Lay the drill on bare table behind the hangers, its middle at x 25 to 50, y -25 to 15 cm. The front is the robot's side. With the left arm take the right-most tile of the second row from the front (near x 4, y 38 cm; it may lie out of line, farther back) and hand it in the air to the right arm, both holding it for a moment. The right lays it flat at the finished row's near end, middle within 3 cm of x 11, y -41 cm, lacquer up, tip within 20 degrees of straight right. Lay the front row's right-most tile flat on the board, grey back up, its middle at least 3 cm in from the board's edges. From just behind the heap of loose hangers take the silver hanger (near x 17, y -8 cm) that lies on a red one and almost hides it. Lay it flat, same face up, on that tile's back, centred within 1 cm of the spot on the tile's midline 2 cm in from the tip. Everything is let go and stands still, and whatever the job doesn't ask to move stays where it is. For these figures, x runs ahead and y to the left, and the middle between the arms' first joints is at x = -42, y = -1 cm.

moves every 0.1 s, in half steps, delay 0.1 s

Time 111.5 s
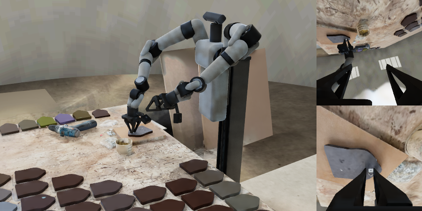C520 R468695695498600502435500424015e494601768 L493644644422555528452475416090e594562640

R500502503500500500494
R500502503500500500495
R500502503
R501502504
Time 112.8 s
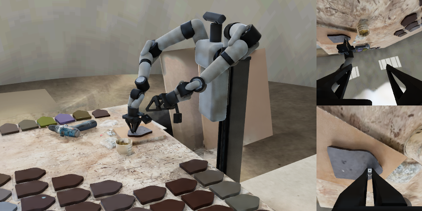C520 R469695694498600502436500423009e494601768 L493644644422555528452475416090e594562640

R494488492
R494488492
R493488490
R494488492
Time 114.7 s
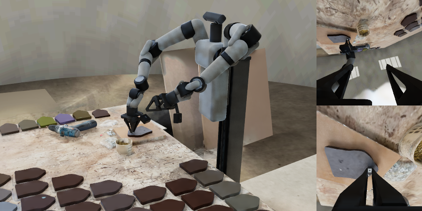C520 R467693692498600502435500424009e494601766 L493644644422555528452475416090e594562640

R505512496
R503510498
R503508498
R505504496
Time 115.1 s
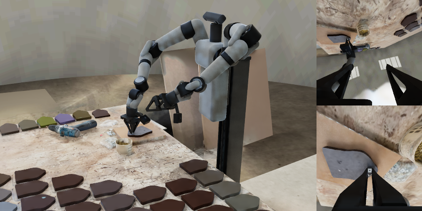C520 R467694692498600502435501424009e494601765 L493644644422555528452475416090e594562640

R505506496
R505506496
R505504496
hold
hold
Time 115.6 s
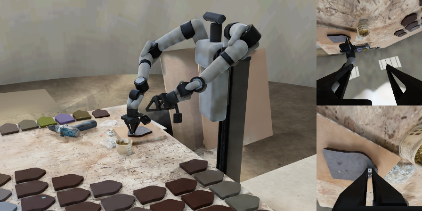C520 R468694691498600502435501424009e494601765 L493644644422555528452475416090e594562640

hold
R500502500502500499518
R500502500502500499518
R500500500500500500512
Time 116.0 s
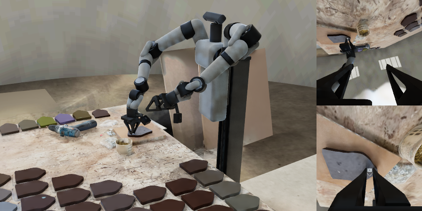C520 R467695691498600502436501424020e494602765 L493644644422555528452475416090e594562640

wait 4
R500494500
R500490500
R501472502
R499456506
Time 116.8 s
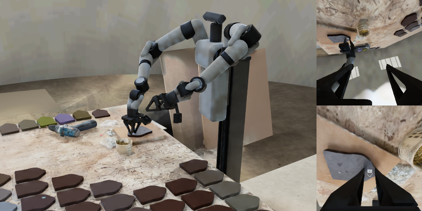C520 R469694690499600502436501423026e494601765 L493644644422555528452475416090e594562640

R495430514501502502517
R492416523500504503517
R495410526500504503525
R494412529501504502517
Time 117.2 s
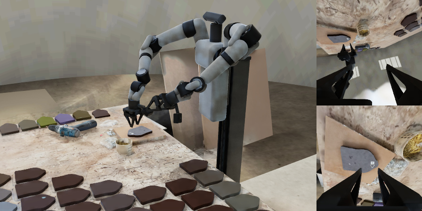C520 R470682692499600502437501423044e494594769 L493644644422555528452475416090e594562640

R494434522501502502515
R494452515500502503507
R497476510
R498488507
